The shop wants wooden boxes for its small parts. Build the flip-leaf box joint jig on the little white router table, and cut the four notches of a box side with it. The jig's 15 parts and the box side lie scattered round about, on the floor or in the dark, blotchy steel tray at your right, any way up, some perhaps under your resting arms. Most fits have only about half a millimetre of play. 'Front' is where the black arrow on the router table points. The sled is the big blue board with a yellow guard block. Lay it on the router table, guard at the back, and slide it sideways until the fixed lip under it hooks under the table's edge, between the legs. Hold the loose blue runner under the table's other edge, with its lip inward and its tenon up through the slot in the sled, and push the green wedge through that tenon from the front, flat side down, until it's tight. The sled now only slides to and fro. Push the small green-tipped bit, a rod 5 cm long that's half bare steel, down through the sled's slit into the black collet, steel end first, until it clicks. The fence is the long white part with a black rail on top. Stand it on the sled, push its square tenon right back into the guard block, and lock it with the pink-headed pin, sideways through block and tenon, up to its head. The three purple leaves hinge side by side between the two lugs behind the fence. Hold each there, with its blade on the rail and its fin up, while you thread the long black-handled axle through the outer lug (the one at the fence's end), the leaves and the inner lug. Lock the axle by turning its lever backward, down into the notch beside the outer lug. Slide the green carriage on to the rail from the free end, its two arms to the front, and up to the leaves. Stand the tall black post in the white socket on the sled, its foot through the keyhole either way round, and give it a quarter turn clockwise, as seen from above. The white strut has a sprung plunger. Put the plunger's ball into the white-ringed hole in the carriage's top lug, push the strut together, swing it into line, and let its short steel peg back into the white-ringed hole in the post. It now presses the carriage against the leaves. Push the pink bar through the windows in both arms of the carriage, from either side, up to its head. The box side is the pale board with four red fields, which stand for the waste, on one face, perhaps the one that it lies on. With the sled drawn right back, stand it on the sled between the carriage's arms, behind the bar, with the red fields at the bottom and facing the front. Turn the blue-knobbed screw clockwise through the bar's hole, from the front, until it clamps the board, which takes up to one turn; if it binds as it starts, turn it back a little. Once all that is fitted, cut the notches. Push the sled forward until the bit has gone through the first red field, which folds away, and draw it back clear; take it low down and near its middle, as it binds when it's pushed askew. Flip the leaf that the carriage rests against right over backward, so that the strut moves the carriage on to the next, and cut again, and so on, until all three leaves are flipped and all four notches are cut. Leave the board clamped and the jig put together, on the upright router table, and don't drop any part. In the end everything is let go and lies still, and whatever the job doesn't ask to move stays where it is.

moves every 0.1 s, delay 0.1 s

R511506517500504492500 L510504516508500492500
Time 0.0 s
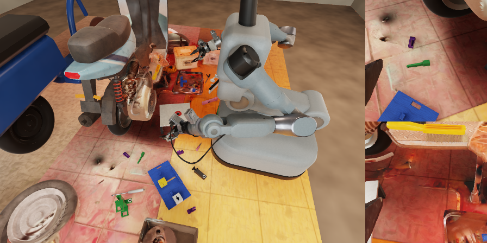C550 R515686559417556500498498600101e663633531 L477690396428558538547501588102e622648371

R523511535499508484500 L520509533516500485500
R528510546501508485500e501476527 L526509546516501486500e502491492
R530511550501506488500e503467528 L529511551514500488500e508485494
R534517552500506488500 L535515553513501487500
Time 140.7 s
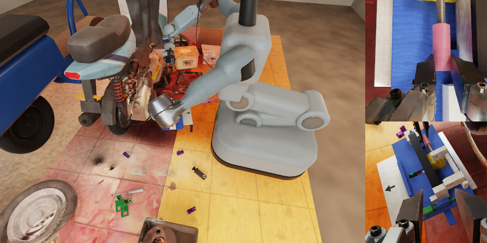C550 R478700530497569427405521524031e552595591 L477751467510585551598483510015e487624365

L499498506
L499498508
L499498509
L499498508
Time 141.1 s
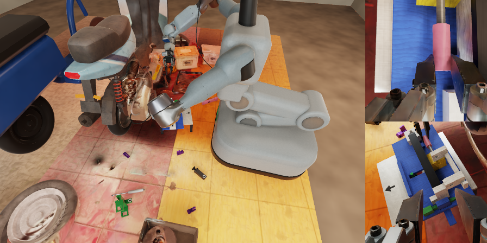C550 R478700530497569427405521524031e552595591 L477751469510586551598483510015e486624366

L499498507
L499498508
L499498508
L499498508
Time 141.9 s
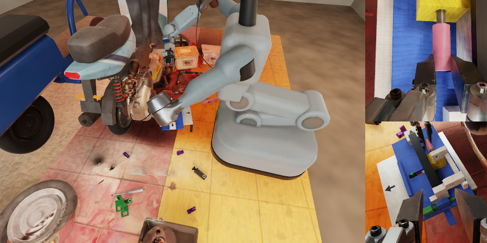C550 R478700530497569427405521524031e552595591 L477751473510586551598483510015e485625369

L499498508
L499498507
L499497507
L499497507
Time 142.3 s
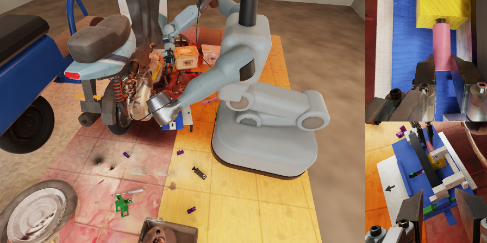C550 R478700530497569427405521524031e552595591 L476751474510586551598483510015e484626370

L500497507
L499497507
L499497507
L499497508
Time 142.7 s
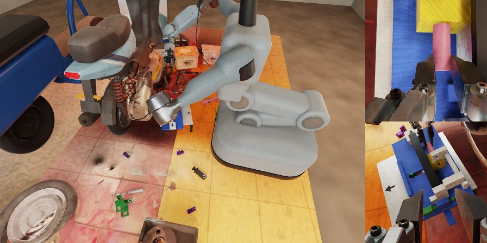C550 R478700530497569427405521524031e552595591 L476751475510586551598483510015e484626371

L499497509
L500500500500500500490
L500500500
hold
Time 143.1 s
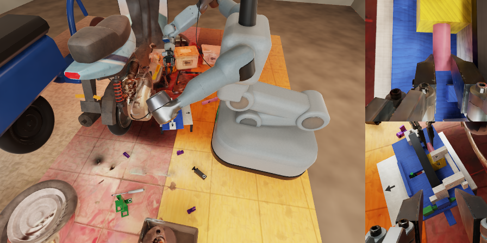C550 R478700530497569427405521524031e552595591 L476751475510586550598483510015e484626372

hold
L500499501500500500514
L500499501500500500505
hold
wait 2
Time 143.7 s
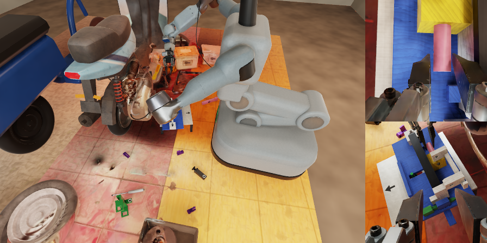C550 R478700530497569427405521524031e555594592 L476751476510586550598483510020e485624370

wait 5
R513506515508501500500 L498488492
R526513530517502501500 L497475485
R536515535515502500500 L500470466498497501500
R540515533510501500500 L507471452496495502500
R540518538509501500500 L515481442496495501500
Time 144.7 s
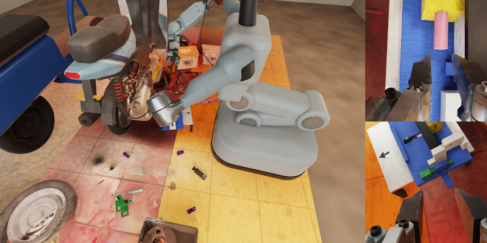C550 R490707545494583444406514530031e566591595 L476741463506588548598485515020e490618359

R539517538508501500500 L520488442497496501500
R538517537507501500500 L521495439497496501500
R538518537507501500500 L521496440497496500500e537479463
R537518537507501500500 L521498440497497500500e540481466
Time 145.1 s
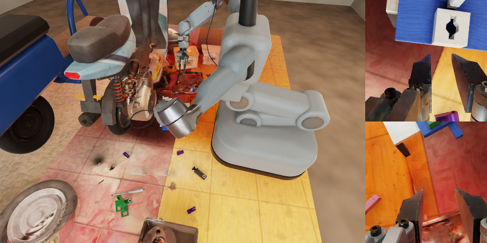C550 R505714562494589455406510533031e582593597 L483737438502590544597487521020e504609342

R537518537506502500500 L521500440498497501500
R537519538506502500500 L522502439498496500500
R537520539506501500500 L522503439498496500500
R536519540506501500500 L520503439498497500500
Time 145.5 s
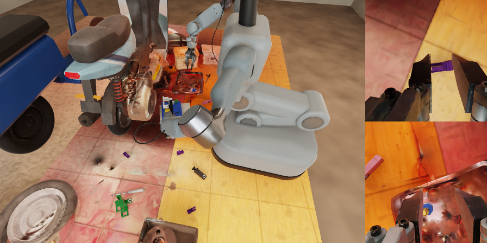C550 R521722578493593463406507534031e595596597 L491738413499591541596490525020e524603329

R536520540506502500500 L521504438498497500500
R536520540506502500500 L518505438497496501500
R537521541506502500500 L519507437497496500500
R538522541507502500500 L520508438498496500500
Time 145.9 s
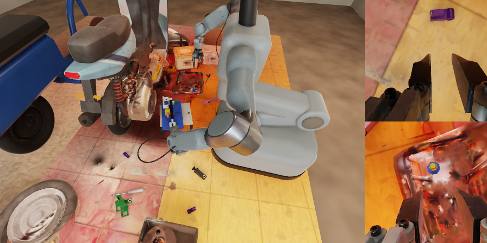C550 R535730595492596472407503536031e605598595 L498739389497592539595491529020e544599323

R539523541507501500500 L521509435497496500500
R539523540507501500500 L522510434496496500500
R539523541507502499500 L521511434497496501500
R539524540507502499500 L521512434497496500500
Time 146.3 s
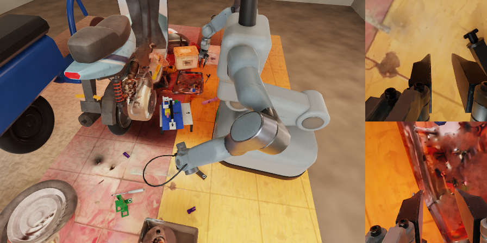C550 R549739611491598482407498537031e609600594 L506742364494593536594494533020e557597321

R539525542508502499500 L523514433496495500500
R540527541509502499500 L522515434496495500500
R540528541509501499500 L525517433495496500500
R540531539510501499500 L522521433495495500500
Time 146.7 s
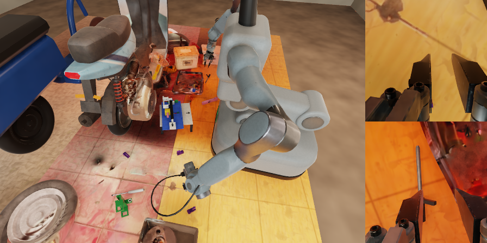C550 R562750628489599494408492539031e602600596 L514748339491594532592496539020e559596321

R540533540513501498500 L522524436495494500500
R531533527512501497500 L516528453494495501500
R521532517510501497500 L511531470494495500500
R509525507505500499500 L506526490497498499500
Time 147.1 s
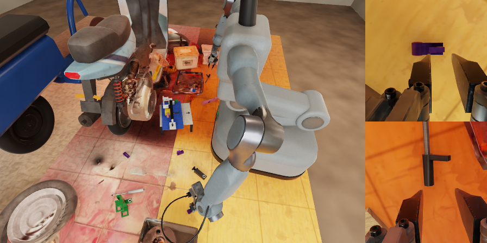C550 R572763640489599511409486539031e587603597 L518759322486596525588501548020e546599323

R505518503 L505519495
R502509503 L509510496498501498500
R501503502 L511504495e497502501
L506500496
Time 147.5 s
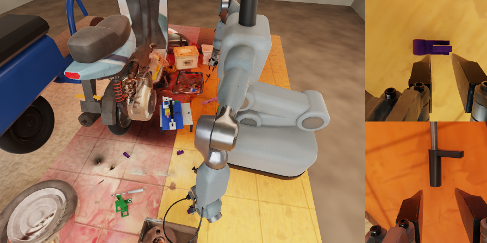C550 R573767641490599512409486539031e581609597 L519764321487596523588501547020e528603327

hold
hold
L502500499
hold
hold
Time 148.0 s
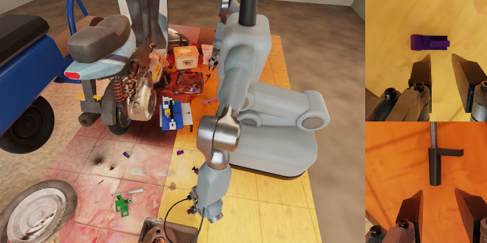C550 R573767641490599512409486539031e580609597 L519764321487596523588501547020e528603327

hold
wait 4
R499511502500501498500 L499510502500501499500
R498520503500501496500 L499519504500502499500
R498521503500500496500 L500521505500504498500
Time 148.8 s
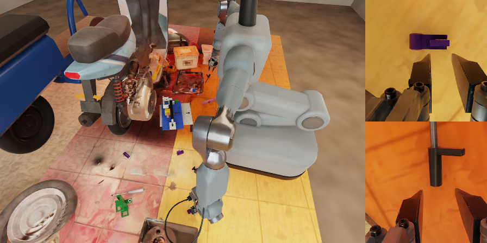C550 R572772641492599512409488540031e578613596 L518767323487596524589500546020e524606329

R501516505500500497500 L504515500499502498500
R502512504 L501512499e497512503
R501510503 L499511502e500510502
R501509502 L499510502
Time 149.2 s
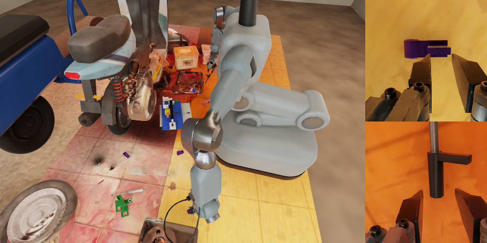C550 R572777642495599512409490540031e573620594 L519772323489597523589499545020e519613332

R501508502 L499508502
R500506502 L499509503
R500500500 L500500500500500500500
R500500500 L500500500
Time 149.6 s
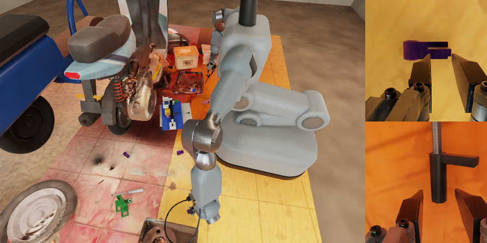C550 R572779642495599512409490540031e572623593 L519772322488596524589500546020e519613332

L501497500
R502501500 L500495499
L500498500e502497499
L500500502
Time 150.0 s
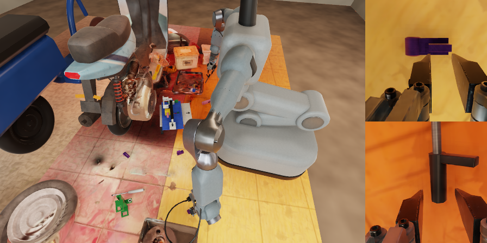C550 R572779642495599512409490540031e572623593 L519771322488596524589500546020e520612331

hold
hold
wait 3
L499499501499500499519
R500501501 L499498501498500499519
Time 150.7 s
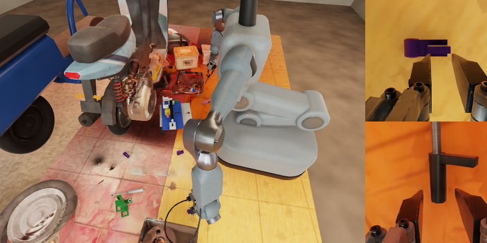C550 R572779642495599512409490540031e572623593 L519771322489597523589499545024e520612331

R500502501 L499498502499500499514
R500503501
R499503500 L500502500
R499503500 L500505500
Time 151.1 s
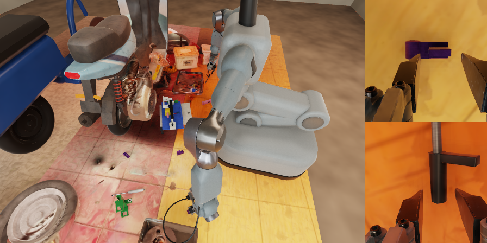C550 R572780643495599512409490540031e571624593 L519771323490597523589499546038e520611331

R499503500 L500506501e501506501
L499504500e503504499
R500501501 L500504499
R500502501 L500505499
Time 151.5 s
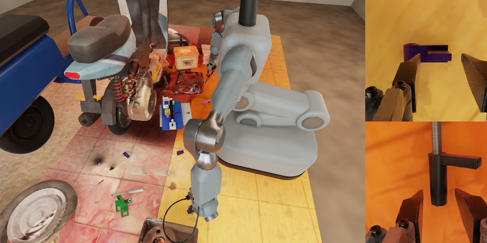C550 R572781643495599512409490540031e571626593 L518773323490597523589499546038e520613331

R500502500 L499506501
R499502499 L498506501
L500504500
L500505500
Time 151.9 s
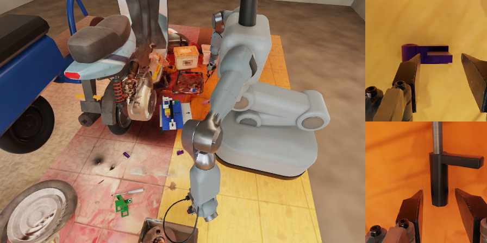C550 R572782643495599512409491540031e571626592 L518775324490597523589499545038e519615332

L499506500e503506500
L499505500e504504499
L499502499
L501500498
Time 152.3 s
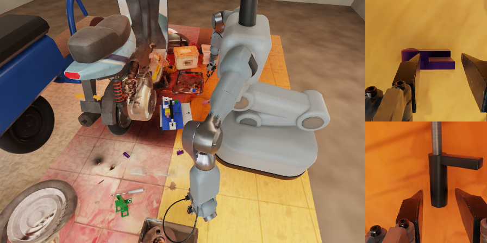C550 R572782643495599512409490540031e571626592 L518776325490597523589499545038e519616332

hold
hold
hold
R500500500500500500469 L500500499500500500463
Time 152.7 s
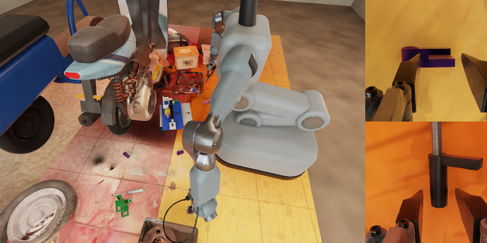C550 R572782643495599512409490540031e571626592 L518776324490597523589499545038e519616332

R500500500500500500469 L500500499500500500463
R500500500500500500480 L500500499500500501473
R500500500500500500486 L500500500500500500479
R500500500500500500486 L501501500500500500479
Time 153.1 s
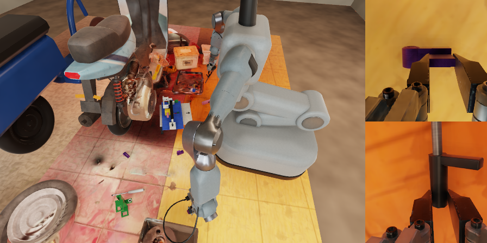C550 R572782643495599512409490540015e572624593 L518776324489597523589499545022e519616332

R500500500500500500486 L500500500500500500479
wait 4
R500480500
R500460500
R501471500
R499493495
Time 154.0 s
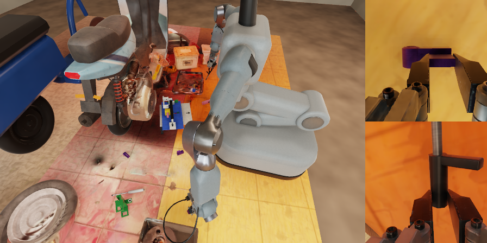C550 R572772644495599513409490540015e574617595 L518776324489597523589499545022e519616332

R499501495
hold
hold
R502500500
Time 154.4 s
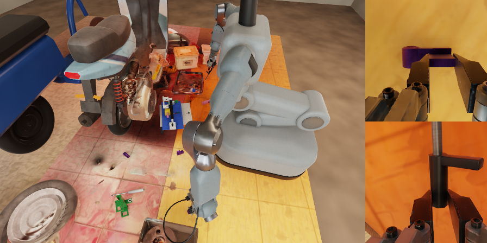C550 R572772643495599512409490540015e576614596 L518776324489597523589499545022e521615331

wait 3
R489495492501496506490 L500486500
R478490483501492513490 L500471500
R471488473500493512490 L496459516500502501490
R468487470499495509490 L491454535501504501490
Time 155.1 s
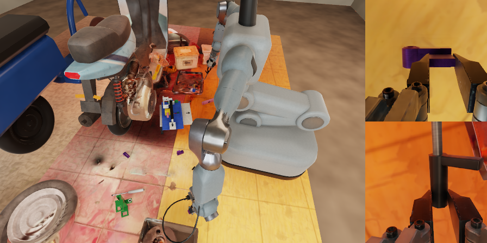C550 R566769638482598513408479532015e579610597 L520767323492598520591499542022e531606327

R461486469499496509490 L481460558503503503490
R463486470500496508490 L473467567503502504490
R464486469499496507490 L476471572504504502490
R463486469499496506490 L481473570503504502490
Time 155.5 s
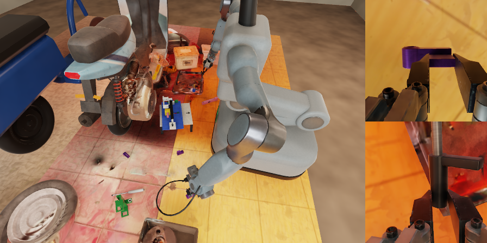C550 R551763627471595512409469526015e584604598 L514753345492597521592499538022e554596321

R463486470500496506490 L484476568502503501490
R463486469499497506490 L486477568502503501490
R464486469499497506490 L484478568502504501490
R464486470500497506490 L485478569502504501490
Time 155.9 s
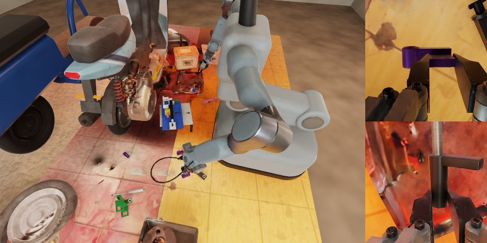C550 R537757616464593510410462521015e587600598 L509744370493597522594499535022e554597321

R463486470500497506490 L485479569502504501490
R462485469499496506490 L486480568501504501490
R462485470499496505490 L485481567501504501490
R462485470500497505490 L487481567502504501490
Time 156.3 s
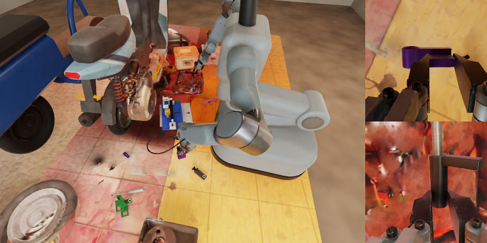C550 R524752605457590509412456517015e587599598 L503737396493597522595500531022e540600324

R461485469500496506490 L487482566501503501490
R462486468500496506490 L487483565501503500490
R463486469500496506490 L486483566501504501490
R463486468499496506490 L485484564501504501490
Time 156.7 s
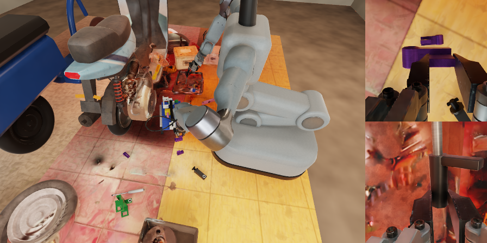C550 R510747594450586507414450512015e582598598 L497730421493597523596500529022e516604333

R464487469500497505490 L487485565501504501490
R464487469500497505490 L485486564500504501490e436496554
R464488466499496506490 L483487563500504501490e441492560
R465488468500496506490 L482488562500503502490
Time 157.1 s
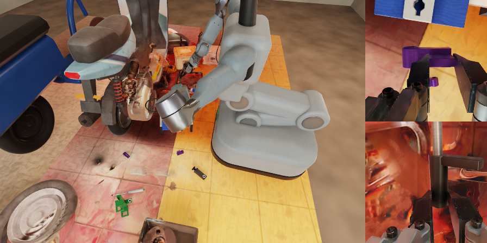C550 R495742582444582505418443508015e575599597 L493725448495597523597499524022e493605353

R466489468500495506490 L482489562500503502490
R466489467500495506490 L483489564501503501490e464490564
R467491467500496506490 L481491564501503501490e470485567
R467492465500495507490 L478492563500503502490
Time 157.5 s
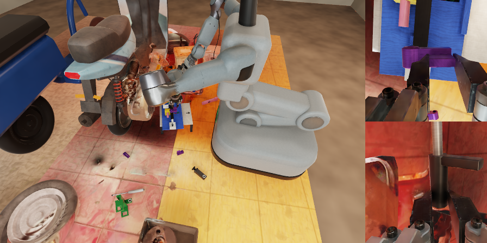C550 R480738568436577502423436502015e565601595 L487720477496597523598500518022e477602382

R468494464500494508490 L480494564500503501490
R469496464500494509490 L481496566501503501490e488487568
R477501470500494509490 L483502555501503501490e493484563
R484506475500494509490 L483506544500504502490
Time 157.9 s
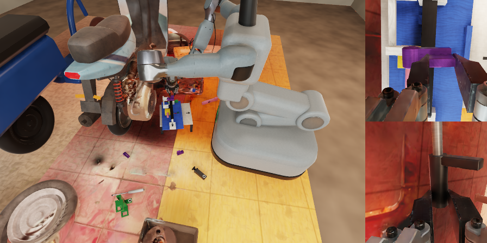C550 R470736555428569496431428496015e557606593 L483719499497597525599500513022e472599403

R493510483501497506490 L487514525
R497511487501499503490 L493518514500502501490e502497529
R498508491 L498517505e502491524
R498505494 L497512500
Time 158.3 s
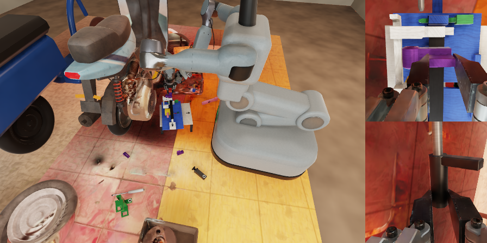C550 R469740549424565494435424494015e552611591 L481725506497597524600501509022e472597416

R497502498 L497506499
R498500499 L500503501
R497499500 L501501502
R497498500
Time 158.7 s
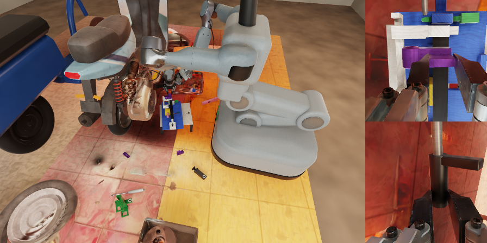C550 R469741549424565494435424493015e551612590 L480727506496597524600502510022e472596418

R498498500
R498499500
R498499500
hold
Re487493495
Re474488490
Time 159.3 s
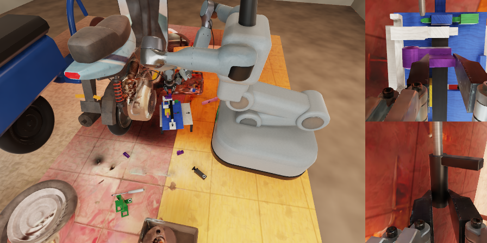C550 R468741549424565495436424494015e549612589 L480727506496597524600501510022e472597418

Re470485486
R501501502e469485484
R500500502e465485481
R499498504e463484477
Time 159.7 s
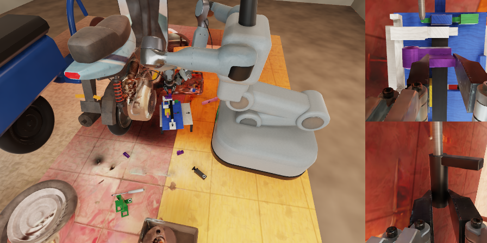C550 R468741548424565494435424494015e539608584 L480727506496597524600501510022e472597418

R499498506e462484474
R499498506e461485471
R499497506e462487469
R498496507
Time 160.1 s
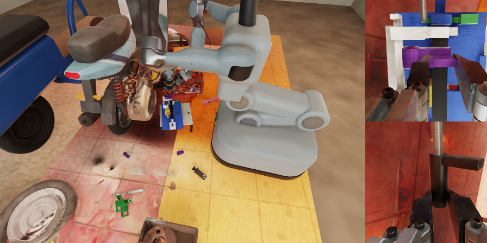C550 R468742548424565493435424494015e529605577 L480727506496597524600501510022e472597418

R498497506
R498498505
R498498502
R499498502
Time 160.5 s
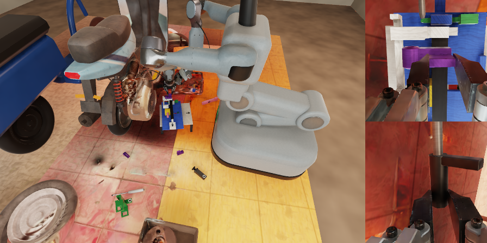C550 R468741549424565494436424494015e525603575 L480727506496597524600501510022e472597418

hold
hold
hold
hold
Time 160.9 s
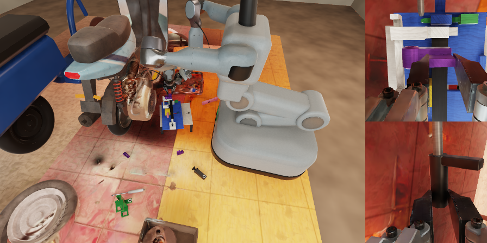C550 R468741549424565495436424493015e524603573 L480727506496597524600501510022e472597418

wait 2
R500500499
R499501498500502500490
R499501498
R499501495500502500490
R499500496
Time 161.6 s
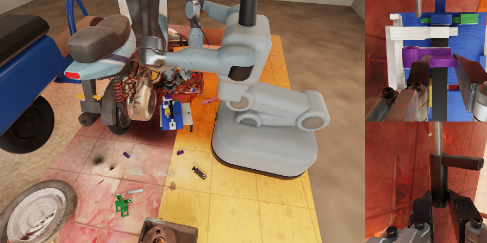C550 R468741549424565497435424495015e524603573 L480727506496597524600501510022e472597418

R500500495
R500500497
R500500497
R500500497
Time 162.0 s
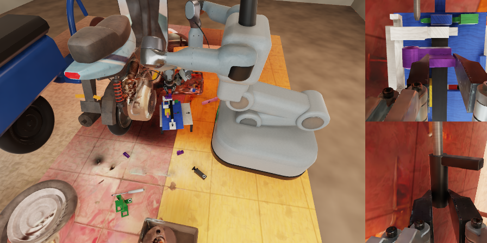C550 R468741548424565497435424495015e524604573 L480727506496597524600501510022e472597418

R500500498
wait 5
R499500499
R499500498
R499500497
R500501497
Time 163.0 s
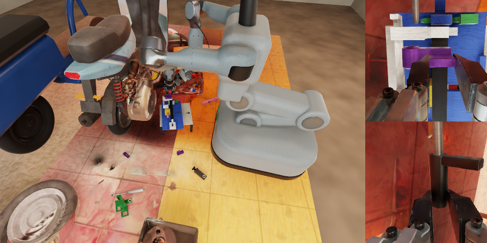C550 R468741546424565497435424495015e523604573 L480727506496597524600501510022e472597418

R501501497
R501500497
R500500497
R500500497
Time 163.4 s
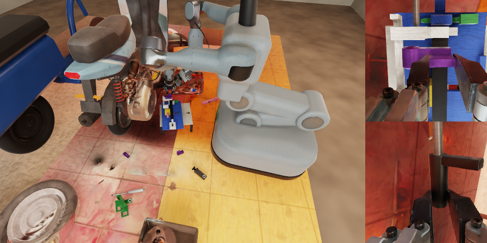C550 R468741546424565497435424495015e523604572 L480727506496597524600501510022e472597418

R500500496
R500499495
R500499494
R500499494
